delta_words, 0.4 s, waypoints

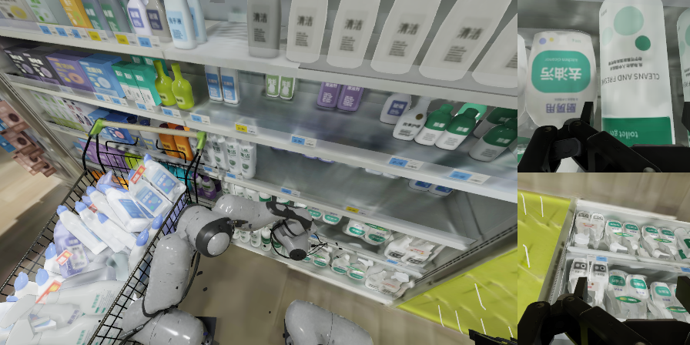R 577 680 56, 8 91 40, -98 0 18, 89. L 213 1018 633, 18 47 86, -97 -3 22, 89. Camera 1134, -1 73 68, 100 1 0

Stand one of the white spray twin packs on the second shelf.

R right 0 tipaway 0 open 1 L right 1 up 7 away 7 tipaway 1 ccw 1 tipright 1 open 1
